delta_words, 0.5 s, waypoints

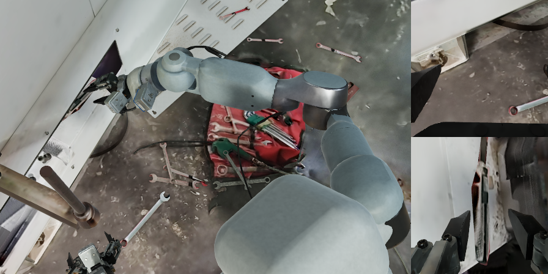R -312 1253 630, -82 56 7, -51 -79 34, 42. L -310 1345 248, -44 59 68, 85 1 53, 101. Camera 1587, 0 93 38, 100 0 0

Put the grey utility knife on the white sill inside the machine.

R right 90 up 30 near 22 tipaway 0 open 1
